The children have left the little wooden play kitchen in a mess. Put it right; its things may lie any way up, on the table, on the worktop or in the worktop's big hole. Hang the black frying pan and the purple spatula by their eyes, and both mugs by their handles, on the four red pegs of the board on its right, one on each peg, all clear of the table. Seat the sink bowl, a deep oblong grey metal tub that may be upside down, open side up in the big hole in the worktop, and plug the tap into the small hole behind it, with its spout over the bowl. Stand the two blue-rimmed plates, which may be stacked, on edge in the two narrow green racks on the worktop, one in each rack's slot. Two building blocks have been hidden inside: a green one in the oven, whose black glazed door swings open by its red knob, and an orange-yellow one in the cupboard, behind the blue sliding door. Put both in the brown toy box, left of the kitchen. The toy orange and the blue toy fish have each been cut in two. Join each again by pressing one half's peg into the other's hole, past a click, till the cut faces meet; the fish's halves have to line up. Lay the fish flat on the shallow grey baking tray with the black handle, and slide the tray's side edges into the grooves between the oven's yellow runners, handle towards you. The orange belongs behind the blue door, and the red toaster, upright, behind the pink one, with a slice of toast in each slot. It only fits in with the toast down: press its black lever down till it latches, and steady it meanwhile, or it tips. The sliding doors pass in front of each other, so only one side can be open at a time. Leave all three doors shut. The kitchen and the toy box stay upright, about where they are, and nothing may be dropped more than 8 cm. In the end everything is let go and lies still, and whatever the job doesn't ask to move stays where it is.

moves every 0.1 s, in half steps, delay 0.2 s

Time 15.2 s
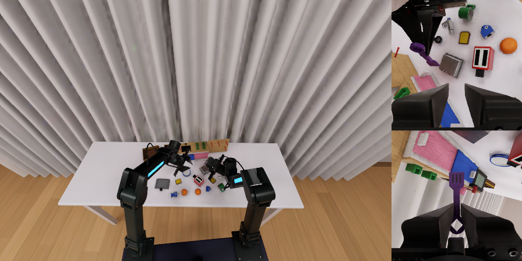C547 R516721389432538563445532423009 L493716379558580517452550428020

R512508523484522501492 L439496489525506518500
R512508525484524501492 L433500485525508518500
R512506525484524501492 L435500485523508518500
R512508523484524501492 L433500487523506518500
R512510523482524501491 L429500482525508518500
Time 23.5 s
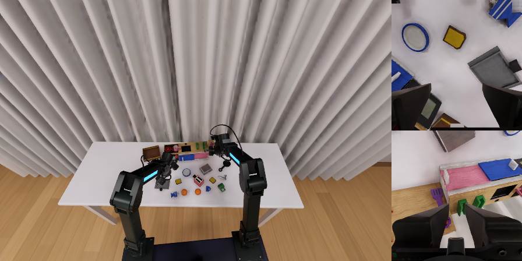C547 R525723408461580545408466481023 L459736376502595532435526428071

R482500472488490523500 L529522516484484503500
R478504470486490523500 L529524510482482503500
R475510462484488529500 L539526517478478500500
R480510468486492523500 L529524510482482501500
R482506470486492523500 L528522504482484501500
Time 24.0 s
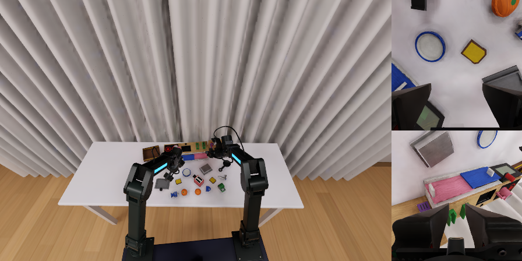C547 R520724402443575534418447479023 L469739382500598521446518418071

R480502472488490523500 L527522510482484503500
R482506470488490525500 L527524512482484503500
R488504479491494515500 L514520495486490503500
R489500483493494513500 L508516495488490503500
R489498483495494514500 L510516501488492503500
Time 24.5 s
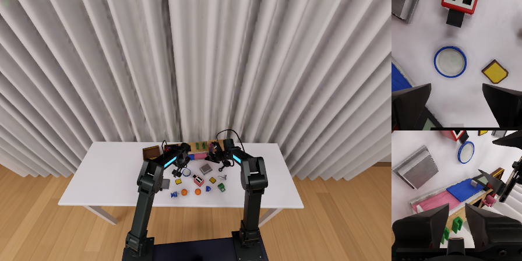C547 R517726396429567523429432480023 L478743387501599510456510411071

R491498481493494513500 L510518503488492503500
R493498485495496510500 L508518495490494503500
R493498485495496510500 L504514494490494505500
R493500485495496510500 L504514496492494505500
R493500487495496510500 L504516496490494505500
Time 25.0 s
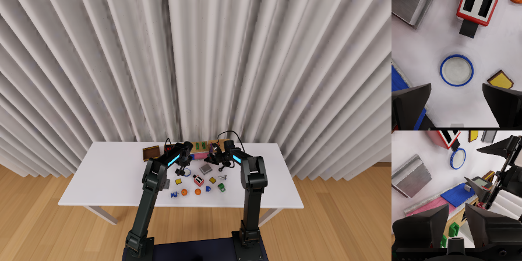C547 R515726393424562519435426481023 L482745389502600505461505408071

R493498487495496510500 L504516496490494503500
R495498490497496508500 L498514494492496503500
R497498492498496504500 L493512489494498506500
R498498496 L491510491496498506500
R498496496 L493510491496500506500
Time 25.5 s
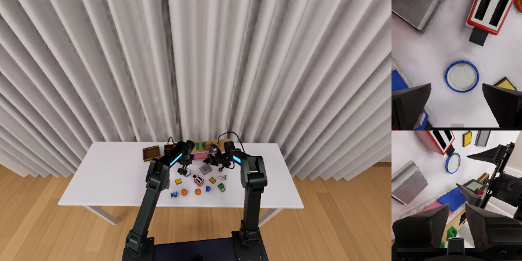C547 R514726392420558516439422482023 L485746390502600502464502407071

R498498496 L491510491496500506500
R498498494 L491510491496500506500
R498498496 L491508493
L494506498
L496504498
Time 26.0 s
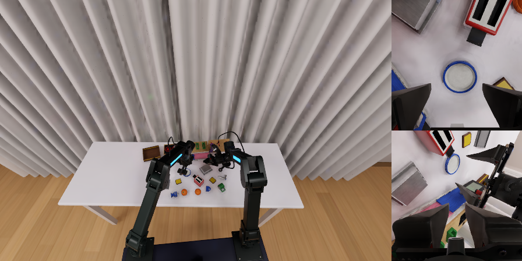C547 R514726391420558515440422482023 L484746389501600500465500406071

hold
hold
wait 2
L500510500
L500520500
L502520502
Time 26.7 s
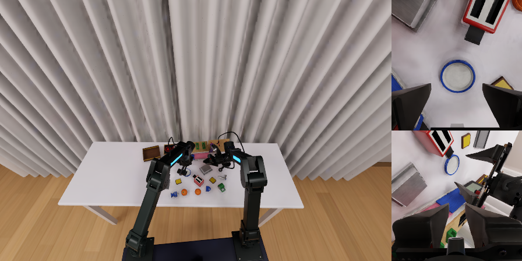C547 R514726391420558514440422482023 L484747389500600499465499406071

L502520502500500500493
L502518502502500498493
L500518500502500498495
L502518502
L502510504
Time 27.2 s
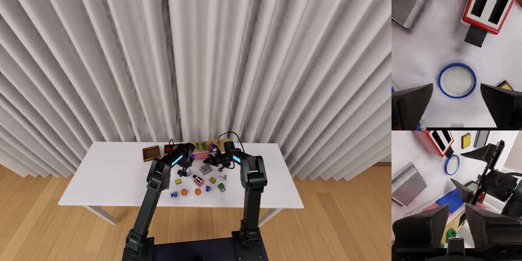C547 R514726391420558514440422482023 L484751389500600499465499406066

L502510502
L502512500
L502508500
L500504500
hold
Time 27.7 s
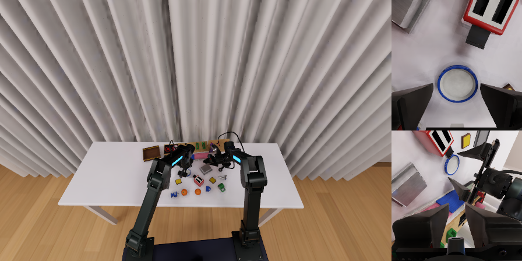C547 R514726391420558514440422482023 L484754389500600500465500406065

hold
L502502500
L504504500
L502502500
L502502500
L502500500498500500479
